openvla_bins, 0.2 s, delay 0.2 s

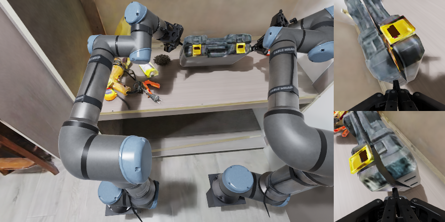R 404 -296 858, -57 10 82, 39 -84 37, 0. L 63 -325 857, 56 1 83, -39 88 25, 0. Camera 708, -3 -57 -82

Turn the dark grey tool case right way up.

129 133 126 126 128 128 1 129 134 124 126 127 127 1
